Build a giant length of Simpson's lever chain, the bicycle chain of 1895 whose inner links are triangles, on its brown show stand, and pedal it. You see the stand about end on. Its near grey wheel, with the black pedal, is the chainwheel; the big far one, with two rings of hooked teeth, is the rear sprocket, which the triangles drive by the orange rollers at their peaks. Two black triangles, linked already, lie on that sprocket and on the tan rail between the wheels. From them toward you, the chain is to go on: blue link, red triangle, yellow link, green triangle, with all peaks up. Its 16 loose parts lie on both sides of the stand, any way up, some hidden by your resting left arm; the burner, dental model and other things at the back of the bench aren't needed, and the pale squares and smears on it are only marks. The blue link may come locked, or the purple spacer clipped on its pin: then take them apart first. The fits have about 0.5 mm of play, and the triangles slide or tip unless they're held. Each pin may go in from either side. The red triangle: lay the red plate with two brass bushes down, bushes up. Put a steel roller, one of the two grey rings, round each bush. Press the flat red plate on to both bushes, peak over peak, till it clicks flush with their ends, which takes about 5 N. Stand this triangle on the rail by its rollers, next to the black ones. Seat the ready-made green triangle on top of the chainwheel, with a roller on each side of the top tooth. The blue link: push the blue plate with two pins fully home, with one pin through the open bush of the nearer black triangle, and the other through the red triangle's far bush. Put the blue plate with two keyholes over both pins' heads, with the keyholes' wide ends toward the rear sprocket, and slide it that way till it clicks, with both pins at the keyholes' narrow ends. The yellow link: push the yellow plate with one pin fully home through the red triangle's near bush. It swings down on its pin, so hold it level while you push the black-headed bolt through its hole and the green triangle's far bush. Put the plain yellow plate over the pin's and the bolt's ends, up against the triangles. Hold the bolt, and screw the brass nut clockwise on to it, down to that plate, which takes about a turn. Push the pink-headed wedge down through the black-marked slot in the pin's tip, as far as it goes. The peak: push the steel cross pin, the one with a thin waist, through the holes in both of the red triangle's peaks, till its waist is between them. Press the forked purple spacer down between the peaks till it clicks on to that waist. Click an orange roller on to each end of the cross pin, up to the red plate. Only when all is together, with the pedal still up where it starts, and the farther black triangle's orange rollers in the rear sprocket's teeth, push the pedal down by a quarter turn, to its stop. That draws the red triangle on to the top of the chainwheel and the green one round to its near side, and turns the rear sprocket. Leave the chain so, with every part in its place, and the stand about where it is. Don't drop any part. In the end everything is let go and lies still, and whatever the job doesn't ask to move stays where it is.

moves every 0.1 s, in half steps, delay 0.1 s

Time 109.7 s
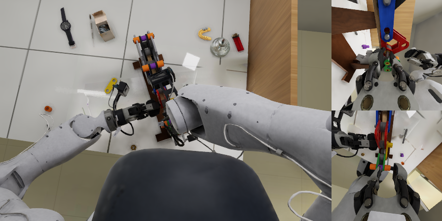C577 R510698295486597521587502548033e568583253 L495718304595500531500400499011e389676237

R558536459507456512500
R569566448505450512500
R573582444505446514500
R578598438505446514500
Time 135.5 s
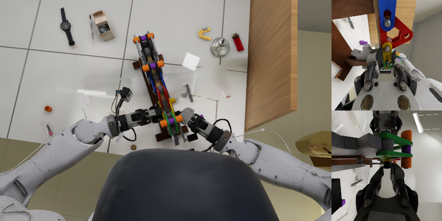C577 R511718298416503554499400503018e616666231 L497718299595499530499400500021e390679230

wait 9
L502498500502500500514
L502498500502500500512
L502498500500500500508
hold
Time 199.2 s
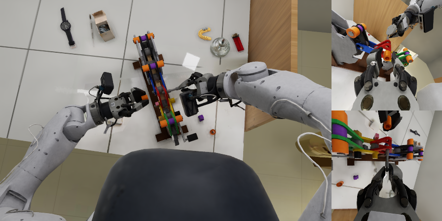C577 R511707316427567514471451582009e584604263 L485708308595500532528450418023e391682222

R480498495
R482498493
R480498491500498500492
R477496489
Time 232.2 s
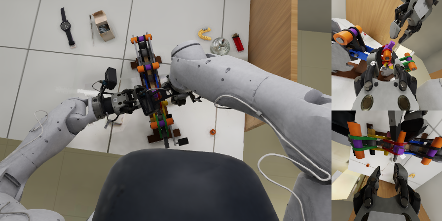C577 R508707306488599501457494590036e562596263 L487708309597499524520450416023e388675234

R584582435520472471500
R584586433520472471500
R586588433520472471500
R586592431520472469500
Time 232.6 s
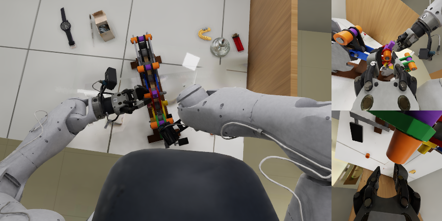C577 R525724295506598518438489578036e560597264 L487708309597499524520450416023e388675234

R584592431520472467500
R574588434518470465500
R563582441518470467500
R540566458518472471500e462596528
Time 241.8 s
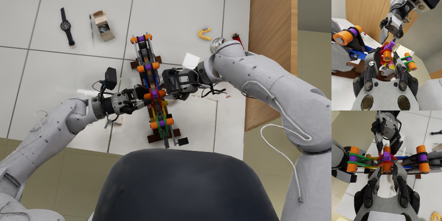C577 R496708312420557479474501597032e574621271 L487708309597499524520450416033e388675234

hold
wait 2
R514500503 L484500497
R528500508 L470500494
R541500512 L454502491
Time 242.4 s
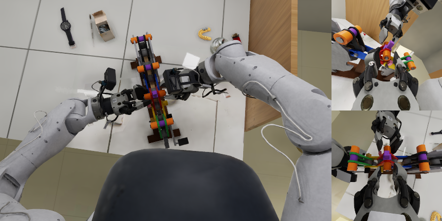C577 R499708312421557478474500597032e575621271 L485707309597498523520450416033e386674233

R549502513 L447502489
R543504510e502498500 L445502489
R534504508e492496502 L445502489
R516504503 L454504491e478468499
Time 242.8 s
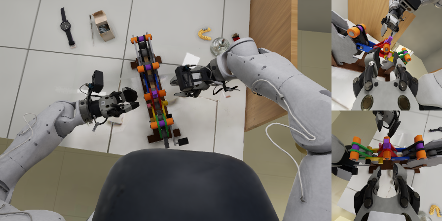C577 R507708315420556479475501597032e577622270 L475707306597498523519450416033e382670231

R506502502 L462506494e482472503
L480504495
L492502500
hold
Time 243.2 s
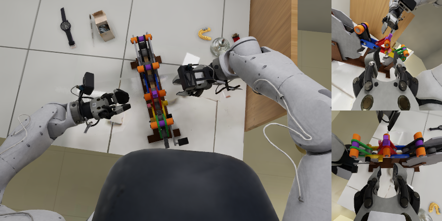C577 R508708315420557479475500597032e577621270 L471707305597499524520450416033e380666231

hold
R501496486498506498468
R501492474496512496468
R507478446492528494481
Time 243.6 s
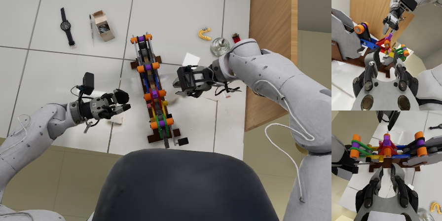C577 R507708312420558481479502598000e579615268 L470708305597499524520450416033e380666231

R512468425490544491500
R515462403487550489500
R516460397485552489500e528390427
R515468405480550493500
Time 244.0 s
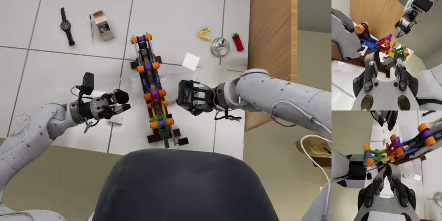C577 R509702297422563506515510598000e585599259 L470708305597499524520450416033e380666231

R517478415478546497500
R518494431474544503500
R517502441469544508500
R518516457465544514500
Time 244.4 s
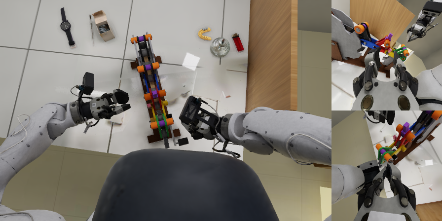C577 R513700283426564519546528584000e591591251 L470708305597499524520450416033e380666231

R518524467461542518500
R517534477459540524500
R517540483459536526500
R521546491458536528500
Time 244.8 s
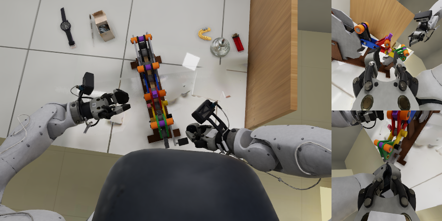C577 R516705278422558523559556558000e598598250 L470708305597499524520450416033e380666231

R520548497460536528500
R522550499458536528500
R520552501458534530500
R522554501460532530500
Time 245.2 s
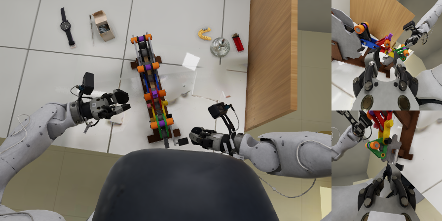C577 R520714279417548528555580523000e605612252 L470708305597499524520450416033e380666231

R522554499460532530500
R518548499462530526500
R516542499467526522500e529566482
R510528499479518515500e529550478
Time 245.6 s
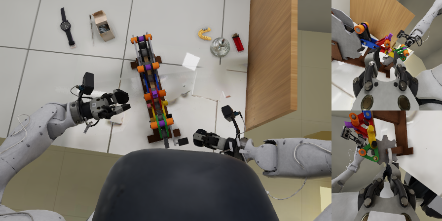C577 R523723279415541533540591491000e609624252 L470708305597499524520450416033e380666231

R508518500487514511500
R502508500494506506500
R502504498
R500500500
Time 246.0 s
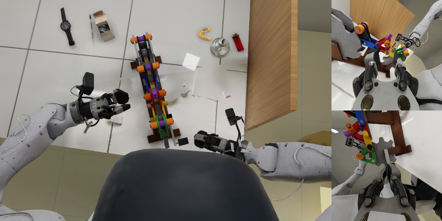C577 R524725279415538536535592484000e612629250 L470708305597499524520450416033e380666231

hold
L502512500492498504466
L506524500482496505466
L512548501465490510479
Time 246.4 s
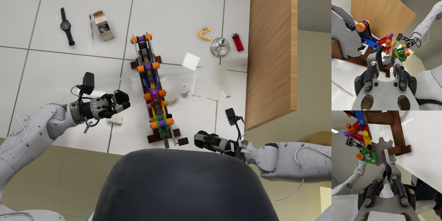C577 R524725279415539536535592484000e612629250 L471710306597502526523445420002e379665231

L514566501453486515500
L516574495445486517500
L518572497445486517500
L520572497445486517500
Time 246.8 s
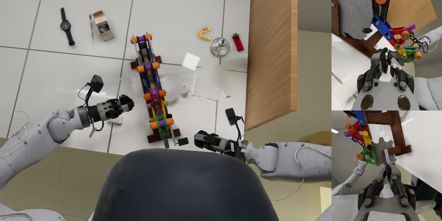C577 R524725279415539536535592484000e612629250 L473725306591526532539423449000e379665233

L522572499445486515500
L524570499445486515500
L522572503445484517500
L520562503449486513500
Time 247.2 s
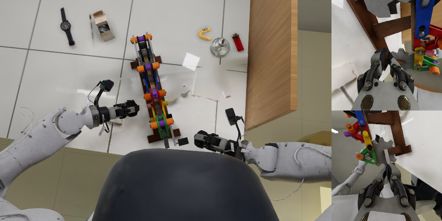C577 R524725279415539536535592484000e612629250 L476741307582550527554417489000e383668236

L520556501455486512500
L514544503469490510500
L514530501480496505500
L510526503490498501500
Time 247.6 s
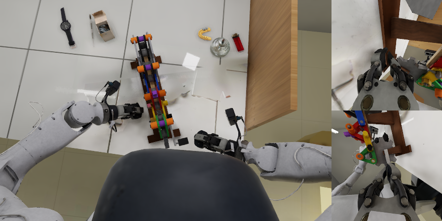C577 R524725279415539536535592484000e612629250 L478751307577561518560421513000e388672240

L512526503
L510526501
L510522501
L506512500e510514495
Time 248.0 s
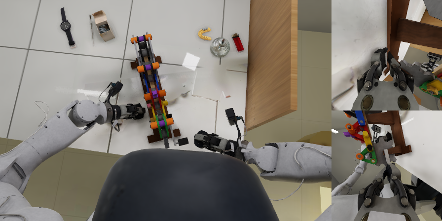C577 R524725279415539536535592484000e612629250 L479756307577561518560421515000e391675241

L504504498e506510492
hold
hold
hold
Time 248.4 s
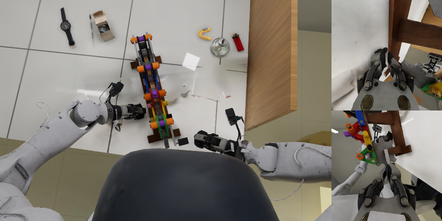C577 R524725279415539536535592484000e612630250 L480756307577561518560421515000e392676241

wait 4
L508502502
L514504505
L516502505
L512500503
L510500503
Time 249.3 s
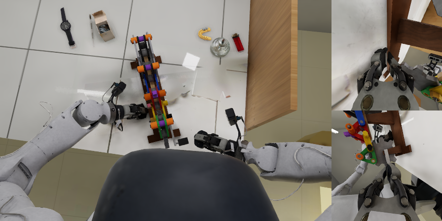C577 R524725279415539536535592484000e612630250 L482757308577561518560421515000e393677242

L510498503
L514498503
L518496503
L520494503
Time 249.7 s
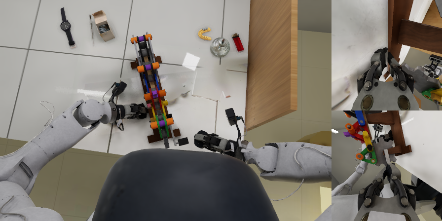C577 R524725279415539536535592484000e612630250 L482758308576562518561422515000e394678242

L522494503
L524494503
L524494501
L524494501
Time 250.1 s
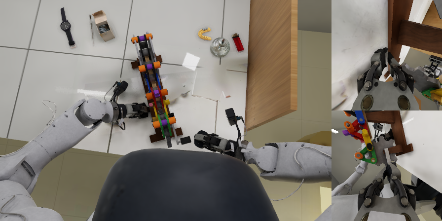C577 R524725279415539536535592484000e612630250 L484758309576563518561422515000e395678243

L524494501
L524494501
L522494499
L518494499
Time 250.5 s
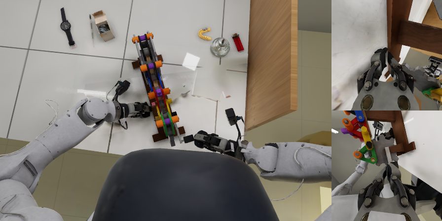C577 R524725279415539536535592484000e612630250 L486758309576563518561422515000e396679243

L516494499
L514494499
L514494499
L514494499
L514494499
L514494499
L514494497
L514494497
L514494499
L514494499
L514494497
L512494497
L516492499
L518492499
L520492499
L522490501
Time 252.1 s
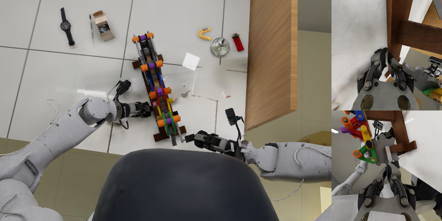C577 R524725279415539536535592484000e612630250 L487758310576563518561422515000e397679244

L520490499
L518490499
L516492499
L516492499
L516492499
L516490499
L516490499
L516492499
L516492499
L516490499
L514490499
L514492499
L514492499
L502484496
L488476493
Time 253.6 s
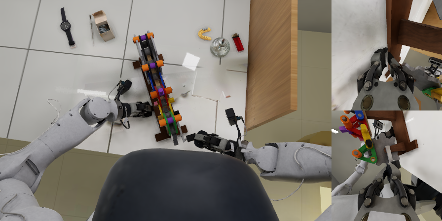C577 R524725279415539536535592484000e612630250 L487757309576562518561422515000e396678243

L468466490500500500500
L451464489
L445450487500500502540
L443440485500500502540
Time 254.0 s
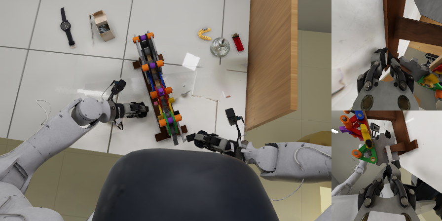C577 R524725279415539536535592484000e612630250 L480749307576563518561422516009e389673240

L443432485500500500530
L445432485500500500511
L461450490
L476468493e481478481
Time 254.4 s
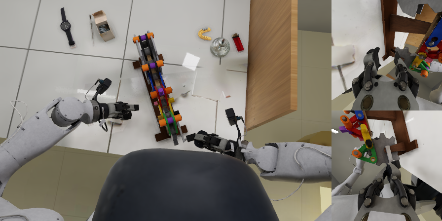C577 R524725279415539536535592484000e612630250 L470737305576563518561422516039e380664236

L490486493e493494488
L496496498
hold
hold
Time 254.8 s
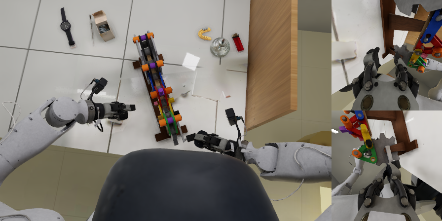C577 R524725279415539536535592484000e612630250 L469735304576563518561422516039e378662235

hold
R498510500
R496520500498500502500
R494526498500500500500
R494530498e506534492
R496528496510496495500e511534489
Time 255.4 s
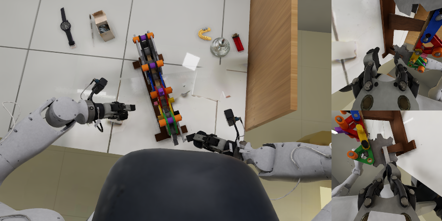C577 R523730278415539535535592484000e611634251 L469735304576563518561422516039e378662235

R500524500518494493500
R502532502533486486500
R502540502543480480500
R502542506547478477500
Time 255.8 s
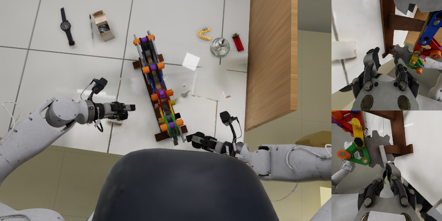C577 R522735278414537536543590509000e611639251 L469735304576563518561422516039e378662235

R501538510549478477500
R499532512551478477500e490526503
R499530514551478477500e490524505
R499526516549478479500
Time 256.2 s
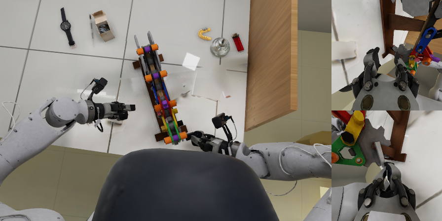C577 R522741280415538535552571548000e608644253 L469735304576563518561422516039e378662235

R497526518551478477500
R497522520551478477500
R495518520551476479500
R495516520551476479500
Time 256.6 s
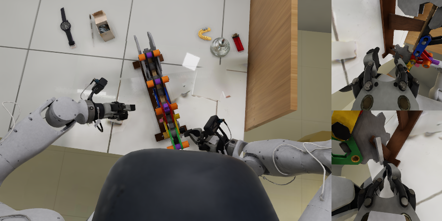C577 R521745283415539536550539578000e604647255 L469735304576563518561422516039e378662235

R493516522551476477500
R493514522551476477500
R491510524551476479500
R491508522547478481500
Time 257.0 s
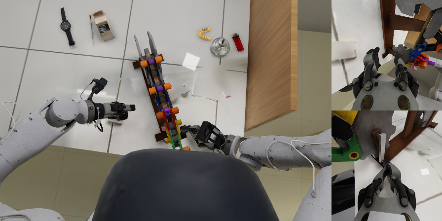C577 R520748288415539536539498592000e600648259 L469735304576563518561422516039e378662235

R491506520543478482500
R493504514529484488500
R496504508518490493500
R498502504508496496500
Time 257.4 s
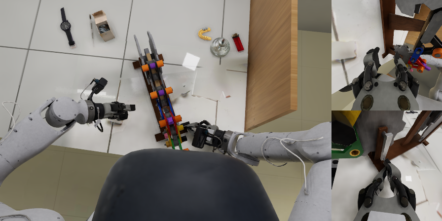C577 R519749291415539536527474593000e596649261 L469735304576563518561422516039e378662235

hold
hold
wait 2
R512494497
R525488491
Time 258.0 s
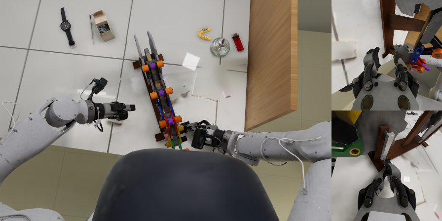C577 R519749291415539536527473593000e596648261 L469735304576563518561422516039e378662235

R537482486
R541480484
R545480482500500500540
R545480482500500500540
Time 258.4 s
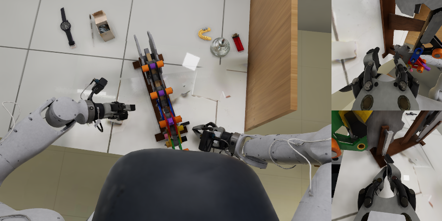C577 R527745288415539536527473593009e600644259 L469735304576563518561422516039e378662235

R537482486500500500530
R529486490500500500510
R516492495
R506496498
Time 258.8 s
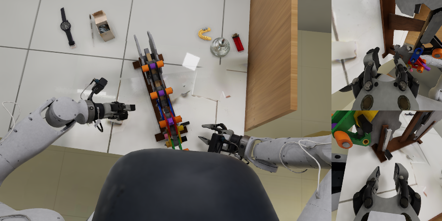C577 R533743286415539536527473593039e603641258 L469735304576563518561422516039e378662235

hold
hold
hold
hold
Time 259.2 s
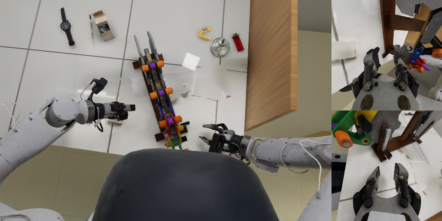C577 R533743286415539536527473593039e604641257 L469735304576563518561422516039e378662235

hold
hold
hold
hold
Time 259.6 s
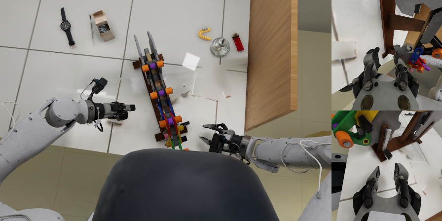C577 R533742285415539536527473593039e604641257 L469735304576563518561422516039e378662235

hold
hold
hold
hold
